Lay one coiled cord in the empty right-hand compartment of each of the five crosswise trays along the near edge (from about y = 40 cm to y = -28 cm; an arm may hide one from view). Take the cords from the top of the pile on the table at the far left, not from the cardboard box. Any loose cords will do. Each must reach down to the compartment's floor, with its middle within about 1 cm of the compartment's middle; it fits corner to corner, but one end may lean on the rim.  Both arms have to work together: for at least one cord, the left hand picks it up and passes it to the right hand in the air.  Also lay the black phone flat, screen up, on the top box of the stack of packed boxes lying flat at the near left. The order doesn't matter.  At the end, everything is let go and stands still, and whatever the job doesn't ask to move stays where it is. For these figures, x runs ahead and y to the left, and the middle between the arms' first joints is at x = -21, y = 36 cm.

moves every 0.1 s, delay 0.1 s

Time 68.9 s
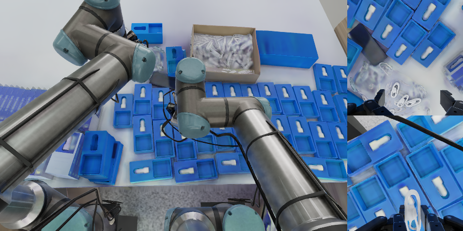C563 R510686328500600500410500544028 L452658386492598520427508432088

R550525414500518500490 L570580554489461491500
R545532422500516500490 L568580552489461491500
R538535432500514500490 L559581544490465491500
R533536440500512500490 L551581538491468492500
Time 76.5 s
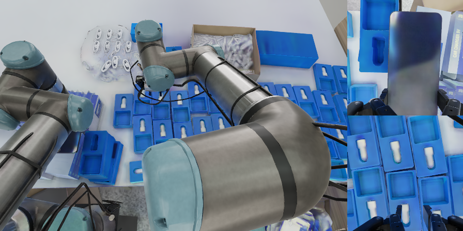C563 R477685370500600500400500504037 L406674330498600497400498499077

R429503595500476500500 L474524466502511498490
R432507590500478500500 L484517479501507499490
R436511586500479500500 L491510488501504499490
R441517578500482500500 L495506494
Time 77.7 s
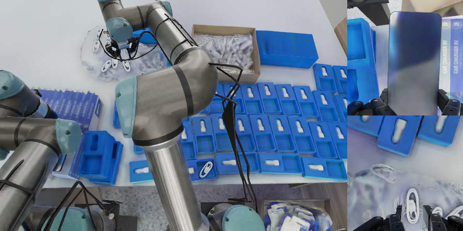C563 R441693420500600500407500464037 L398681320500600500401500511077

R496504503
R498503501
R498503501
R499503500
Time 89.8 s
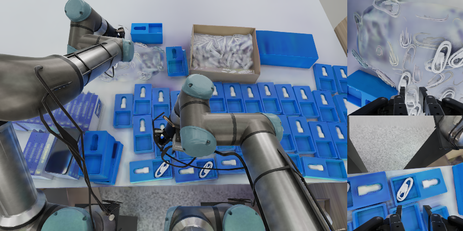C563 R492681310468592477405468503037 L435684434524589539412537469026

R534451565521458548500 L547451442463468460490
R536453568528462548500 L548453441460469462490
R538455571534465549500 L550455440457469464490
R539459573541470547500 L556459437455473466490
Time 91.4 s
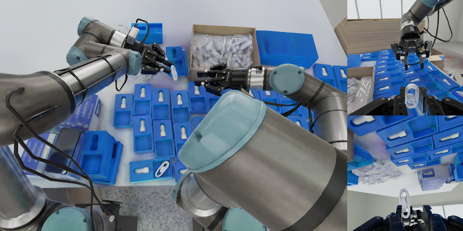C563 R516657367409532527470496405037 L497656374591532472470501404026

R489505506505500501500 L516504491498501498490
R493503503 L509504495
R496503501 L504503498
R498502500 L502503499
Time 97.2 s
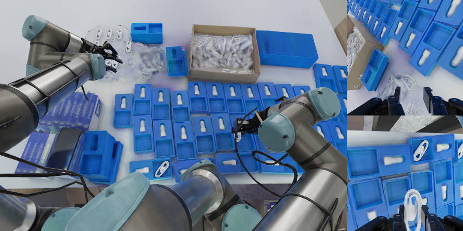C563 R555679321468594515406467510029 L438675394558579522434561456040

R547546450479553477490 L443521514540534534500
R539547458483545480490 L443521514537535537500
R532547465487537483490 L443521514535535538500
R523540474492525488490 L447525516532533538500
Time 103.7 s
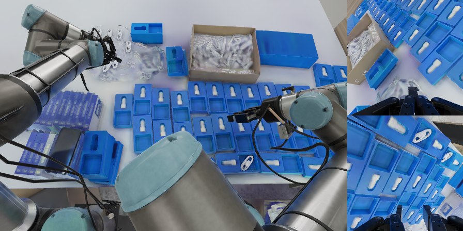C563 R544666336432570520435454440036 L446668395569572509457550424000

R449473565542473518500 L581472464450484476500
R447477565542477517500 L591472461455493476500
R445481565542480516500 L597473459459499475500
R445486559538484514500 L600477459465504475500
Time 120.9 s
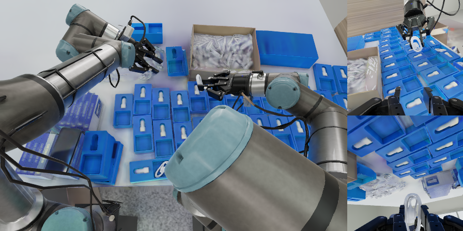C563 R526662359418548530456479413028 L478662384576563486469517407040

R604515433457536482490 L425534544545511537500
R604518432456540482490 L429533539546517535500
R603523433457544482490 L434530534545522535500
R602528434458547482490 L437528530544526535500
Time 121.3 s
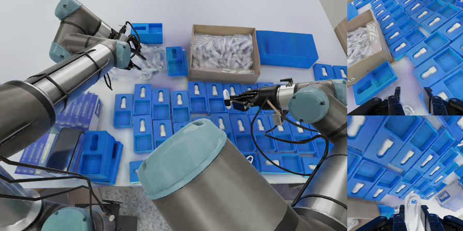C563 R551666343435570531429460441028 L461671394553584509451539422040

R600533435460550482490 L439527527541529537500
R599536436462552481490 L440527526539530538500
R596538438464554481490 L440527525536530541500
R595539439466555481490 L440527525534530543500
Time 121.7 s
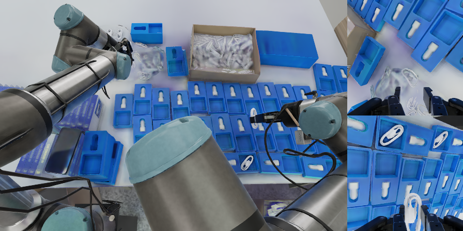C563 R574674328459588525409461489028 L446678401531590529423542452040

R591539441469557481490 L443529526530528544500
R588539442471557480490 L446532528527526544500
R580542447474554481490 L456534527521522539500
R574544451477551482490 L464535527517518533500
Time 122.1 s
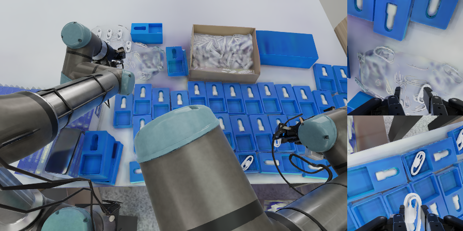C563 R596684314484598514411479540028 L432685408508587548404519480040

R561545459482541486490 L476531522511512524500
R551546466487532489490 L485527518507508516500
R537539475492521493490 L492519512504504509500
R527532481495512495490 L496512507502502505500
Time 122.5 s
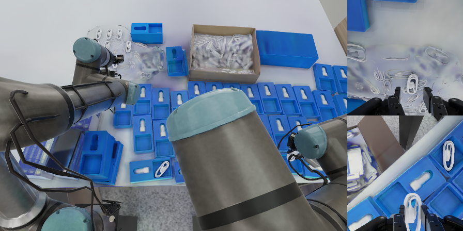C563 R609693305497600503426495567028 L427691413497583556401503490040

R517522488498506497490 L498507504
R510513493499503498490 L500504502
R506507496 L500503501
R503503498 L501502501
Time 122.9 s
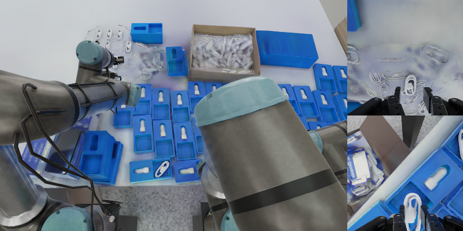C563 R614700302500600500431500573028 L426693414495582557400500492040

R502501498
R502501499
hold
hold
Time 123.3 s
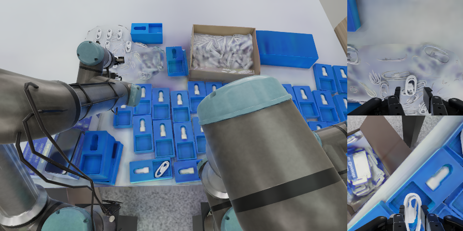C563 R614700301500600500432500573028 L426694414495582557400500492040

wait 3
R498502499 L499502501
R497504499500499501490 L499504502
R496511498500498501490 L498509506
R495516497 L497514509
R495522497500497500490 L497518512
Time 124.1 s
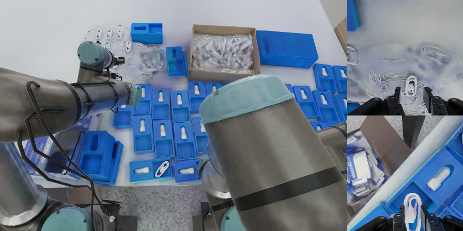C563 R614702301500600500431500573028 L426695415495582557400500492040

R496526498 L497521515
R497526499 L497523516
R498525499 L498523516
R499520500 L498522515
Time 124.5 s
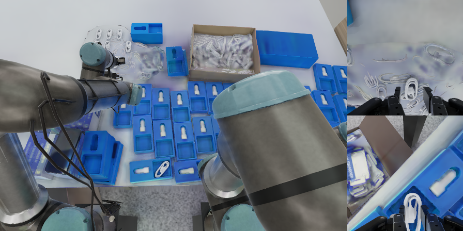C563 R613708300500600500430500571028 L426700419495582557400500492040

R499516500 L498520513
R499510500 L498516510
R499506500 L498512508
R499503500 L499508505
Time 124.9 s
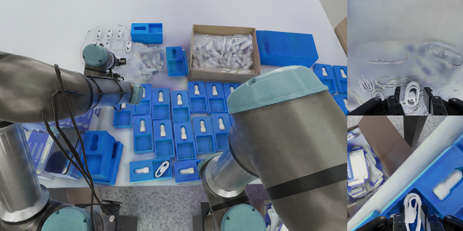C563 R613711300500600500430500571028 L426704422495582557400500492040

L499505503
L499503502
hold
hold
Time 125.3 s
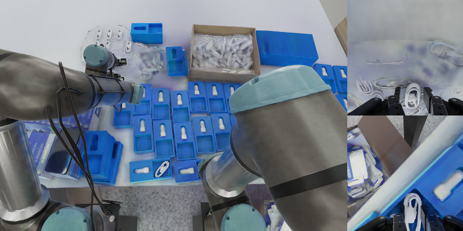C563 R613712300500600500430500571028 L426705422495582557400500492040

hold
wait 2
R500500500500500500514 L500499500500500500460
R500499500500500500509 L500498500500500500460
R500499500500500500509 L500498500500500500460
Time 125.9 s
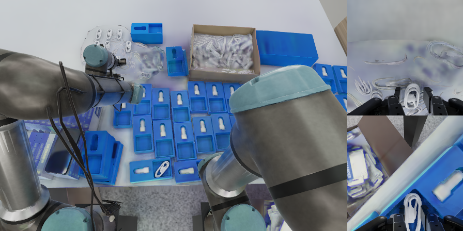C563 R613712300500600500430500571028 L425706422495582557400500492040

R500499500500500500509 L500498500
R500494500500500500506 L500499499500500500473
R501489500 L500499499500500500473
R498475502501496502500 L500493500500500499473
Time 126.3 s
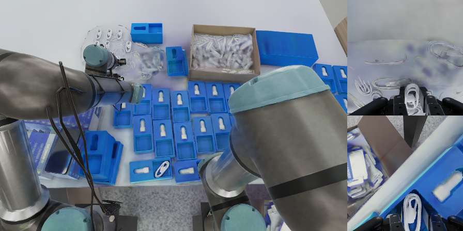C563 R613711300500600500430500571037 L425706422495582557400500492027

R496462504503492503500 L500489500
R487447510506483507500 L502477498498498495490
R480436516510474510500 L503467497496496490490
R467431525515464514500 L511456492491490480490
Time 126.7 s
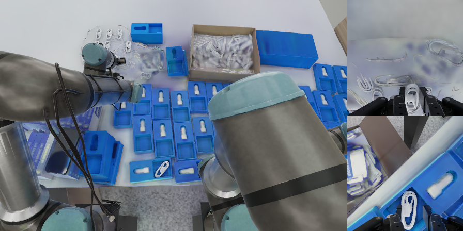C563 R611702302496600503424495564037 L426702422497583556400502491027

R456429532519456517500 L517449486486485471490
R444434540524450519500 L528446477480479463490
R436438545527447520500 L537444469475475458490
R428443551530447520500 L543444463470472456490
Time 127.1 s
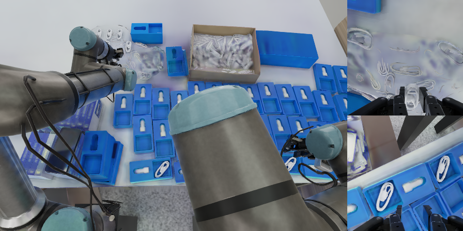C563 R602688308481597512409477535037 L429692419509587548404521480027

R422447555532447520500 L548444459467470455490
R418450558535448520500 L550445457463468457490
R415451560537450520500 L551446457460467459490
R411454562539452520500 L555449456457468461490
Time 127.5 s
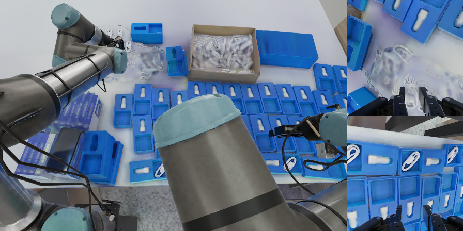C563 R583675321457587523410459485037 L440679410533590529425543450027

R409457564541454520500 L558451455454470463490
R406462566543458520500 L567456452452475464490
R404467568545461520500 L575460450451480464490
R402471569546466520500 L584463446453488463490
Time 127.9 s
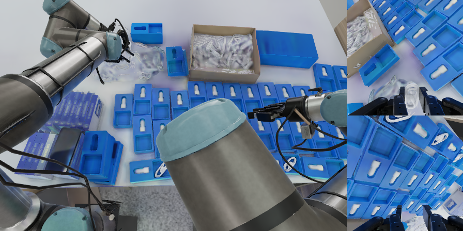C563 R562665337433569527433459439037 L454668399556582507455537419027

R401475570546469519500 L592466443455494462490
R402480567543475517500 L596471443459499462490
R404484564540479516500 L597475444463501462490
R413491555532485512500 L589484452470502468490
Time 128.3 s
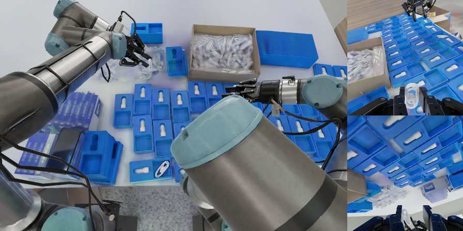C563 R535658356415544529461482410037 L479659383581555482470513406027

R421497546525489510500 L580491459476502473490
R439502533516494506500 L562498470484501482490
R454504523510497504500 L547503479490501489490
R470505513505498502500 L530504486494501494490
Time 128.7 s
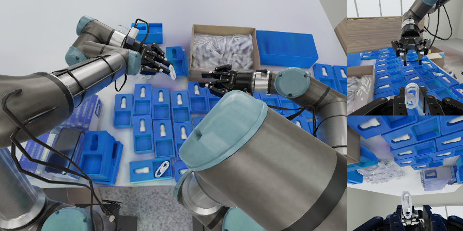C563 R517657366409532528470498405037 L497656374590533473471502404027

R482503507 L518504492497501497490
R491502504 L510503496
R496502502 L505503498
R498501501 L503503499
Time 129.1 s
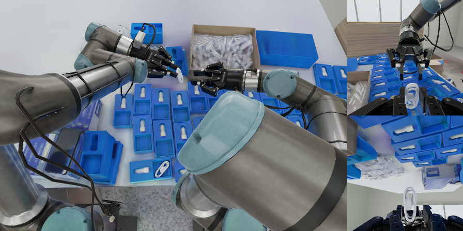C563 R513657368409530528471500404037 L501657372591530472470501405027

L501502499
L501502499
hold
hold
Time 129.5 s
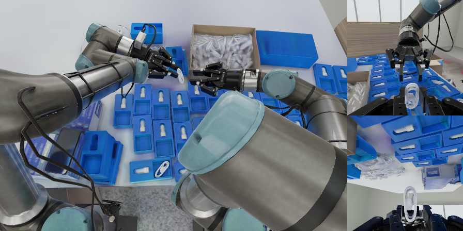C563 R513658368409530528471500404037 L501657372591530471470500405027

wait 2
R498501501500500500505
R496503501500500500505
R490505503500501500505
R485507504500500500505
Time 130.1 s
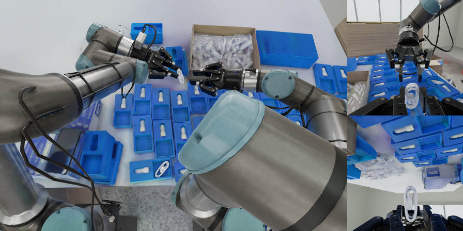C563 R512658368409530528470500404041 L501657372591530471470500405027

R480508506
R477509507
R477509507
R477508507
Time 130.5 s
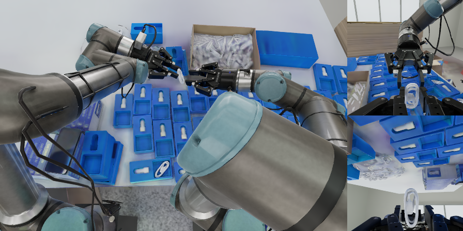C563 R508660370409530528470500405042 L501657372591530471470500405027

R481506506
R485504504
R490503503
R494502501
